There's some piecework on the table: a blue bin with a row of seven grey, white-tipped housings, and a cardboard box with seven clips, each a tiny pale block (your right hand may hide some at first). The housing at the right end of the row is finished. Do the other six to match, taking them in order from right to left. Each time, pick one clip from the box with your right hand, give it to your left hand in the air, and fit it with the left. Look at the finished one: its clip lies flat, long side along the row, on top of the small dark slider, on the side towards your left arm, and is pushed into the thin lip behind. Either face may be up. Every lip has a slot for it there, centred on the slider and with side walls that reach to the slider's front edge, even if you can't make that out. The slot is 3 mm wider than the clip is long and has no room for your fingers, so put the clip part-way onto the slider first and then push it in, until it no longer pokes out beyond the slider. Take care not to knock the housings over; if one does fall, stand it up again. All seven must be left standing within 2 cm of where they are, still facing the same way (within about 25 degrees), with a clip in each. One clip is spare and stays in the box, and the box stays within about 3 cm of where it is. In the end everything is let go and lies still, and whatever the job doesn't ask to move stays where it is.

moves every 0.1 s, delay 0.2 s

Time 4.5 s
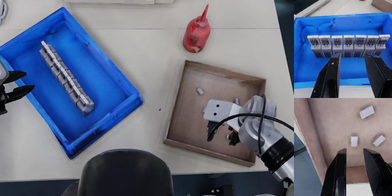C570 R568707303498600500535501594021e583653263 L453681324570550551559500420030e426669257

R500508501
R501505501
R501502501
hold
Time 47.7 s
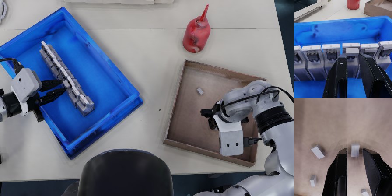C570 R559714310499600500401499488019e577657277 L469694327579535551554500416015e435683258

R498501499500500501492e500494501 L503501501
R497500500499500501494e500493501 L503501501
R498501499499500501494 L502501501
R501501500500501500494 L501501501
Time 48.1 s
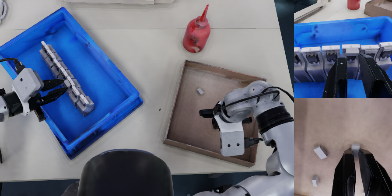C570 R560714310499600500401499488008e577656277 L470694327579535551554500416015e435683258

hold
hold
hold
hold
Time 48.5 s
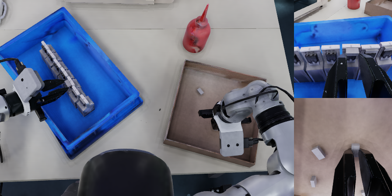C570 R560714309499600499401499488008e577655277 L470695327579535551554500416015e435684259

R501500500 L501500500500501500514
R501499500 L501500500500501500505
R501498500
R501497500
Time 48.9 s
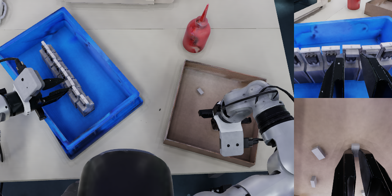C570 R560714309499600499401499489008e577655277 L470694328579535551554500416022e435684259

R501492500 L499500499
R500487501 L497500499
R499480501501501502494 L496500498
R498476501502502504494 L494500498
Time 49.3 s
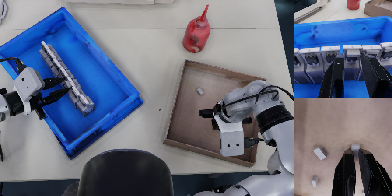C570 R560713309500600499401500489008e577654277 L470694328579534550554501416020e435684259

R498474500504506508494 L495500498
R496474500505510512494 L495500498
R494474502507513515494 L497500499499499500487
R492473504508514517494 L497500499500499500487
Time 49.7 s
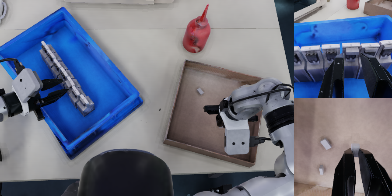C570 R561706309495600502400496494007e579650274 L470695327579535550553501415020e435684259

R489473505508515519494 L499500500500499500493
R485474506507514520494 L501499501
R482475506506514520494 L503499502
R480476506506514520494 L504500503
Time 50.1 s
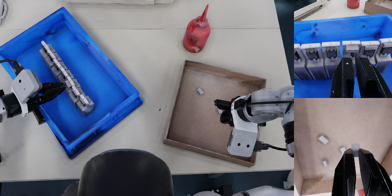C570 R560698309478597511403477511007e581646268 L469695327579535551554500416005e435684258

R478478506505515520494 L505500503
R477480507504514521494 L505500503
R475481508503514522494 L504501502
R476483507503514522494 L503500502
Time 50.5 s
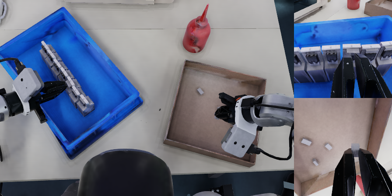C570 R554692311461590521414456525007e582643262 L470694328579535551554501416005e435684259

R475484507502513522494 L502500501
R475486507502513522494
R475486507501512522494
R476487507500512522494
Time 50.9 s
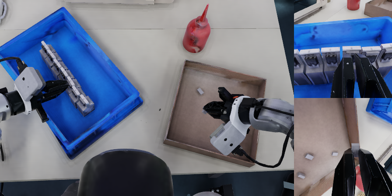C570 R546688312444577530432437537007e583642259 L471694328579534551554500416005e435684259

R476487507499511523494 L497500498
R477487507499511523494 L492499495
R477486507498510523494 L488493492500500500525
R476487506498509523494 L485487491500500500525
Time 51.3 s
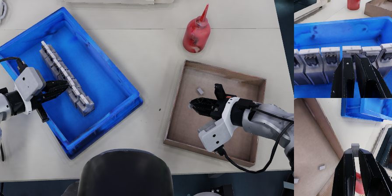C570 R538685314431562538456423545007e583642258 L471695328579535551554500416005e435683259

R476487506497508524494 L487479491499500497514
R477487506497508524494 L488475492497500494500
R477487506496507524494 L491472493494500488500
R477487506496506524494 L492471493490499483500
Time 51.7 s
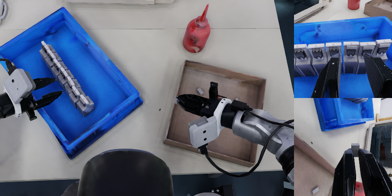C570 R530682316421543544482416551008e583644259 L466691325579535551554500416029e433681257

R478487506496505524494 L499471493488499480500
R478487506496504524494 L503471493488499479500
R479487505495503524494 L512475492488499478500
R479487505495503524494 L517478492488499478500
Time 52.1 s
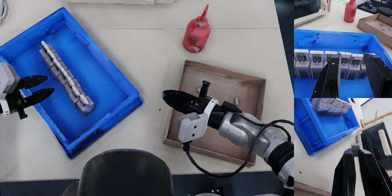C570 R522679318415523547509418556008e583649263 L465682323584526548553480418029e431679257

R480487506495502524494 L523483491487500478500
R480487506495502523494 L525486491487500479500
R480487506496500523494 L526490492487500479500
R481487506496499524494 L527492492488500479500
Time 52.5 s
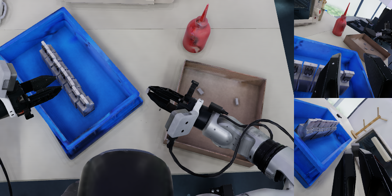C570 R514676319413501549533428561008e581657267 L471675321587511547547456423029e434682258

R481487507496498524494 L527492493488500479500
R482486507496498524494 L527492493488500479500
R482486507496497523494 L528492494487501479500
R482485507496496522494 L529492495488501479500
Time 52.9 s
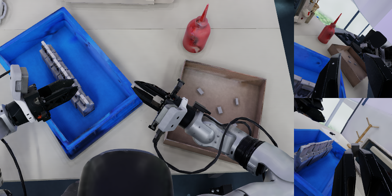C570 R506673321415480548550443566008e577666272 L480673319587495549534435432029e441689258

R490488506498498514494 L519494496492502487500
R492488506500498509494 L516493499494502490500
R492487506501499506494 L516493502495502492500
R489486506501498506494 L518492503495502490500
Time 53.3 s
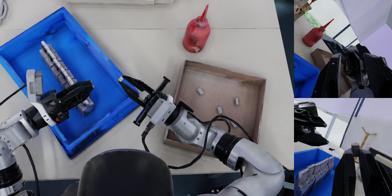C570 R500671323419465547558458570008e571674276 L487671319584484552521422442029e451695258

R491488506501499504494 L515495503496502493500
R493490506 L512495504498502496500
R494490505 L510495504499502497500
R494490504 L509495503500503498500
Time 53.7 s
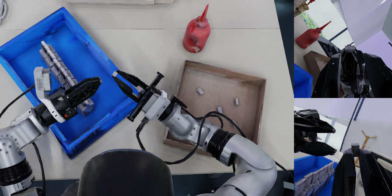C570 R497669324420461546559461571008e568675279 L491669321582480553515418445029e455696260

R495490503 L508496502499503498500
R497491502 L508496502500502498500
R499492501 L508496502499502498500
R499492500 L508497501500502498500
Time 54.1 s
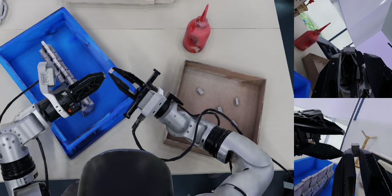C570 R495668326420462546559461571008e567675280 L493668323582480553515417446029e456695263

R499492500 L506498499500503498500
R499493500 L505499498500503498500
R499495499 L505499498
R499497499 L505499498
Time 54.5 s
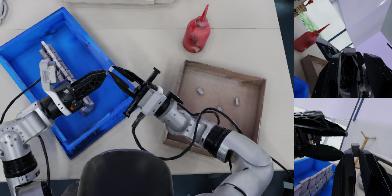C570 R495667326420461546560461570008e566675280 L494667324582479553513417446029e456695264

L504499498
L503499498
L502499498
L501498499
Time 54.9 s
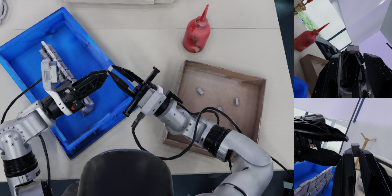C570 R495666326420460545560461570008e566675280 L494667324583479552513417446029e457695264

hold
hold
hold
hold
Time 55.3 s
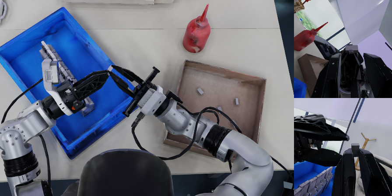C570 R495666326420460545560461570008e566675280 L495667324583478551512417445029e457695264

L500500501
L500499502
L501499502
L501499502
L501499502
L501499502
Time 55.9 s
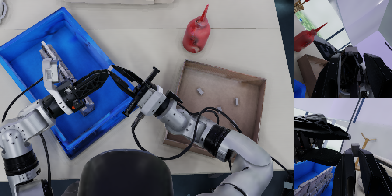C570 R495666326420460545560461570008e566675280 L495667324583478551511417445029e457695264

hold
hold
hold
hold
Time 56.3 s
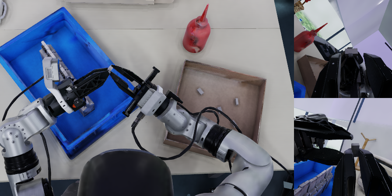C570 R495666326420460545560461570008e566675280 L495666325583478551512417445029e457695265

L501500501500500500483
L501500501500500500483
L500500500500499500490
hold
hold
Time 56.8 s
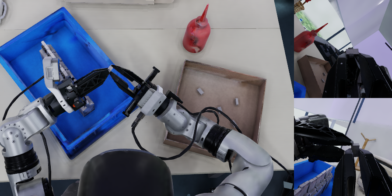C570 R495666326421460545560461570008e566675280 L495666325583478551512417446015e457695265

hold
L500500500500500500507
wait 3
R500501500499500500514 L500500500500500500490
R500501500499500500514
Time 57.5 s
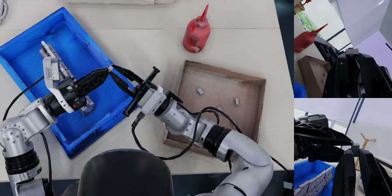C570 R495666326421460545560461570008e566675280 L495666325583478552512417445015e457695265

R500501500499500500510
hold
hold
hold
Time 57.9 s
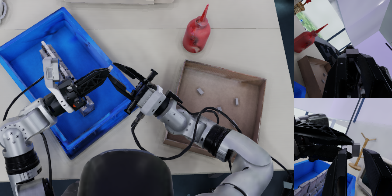C570 R495666326420460545560462571020e566675280 L495666325583478552512417445015e457695265

R501500500
R502500499
R506502497
R509504496
R513506492502501498500 L495502500500500501490
R514507490503501495500 L490503500501500502490
R516507490504502488500 L484505500502500504490
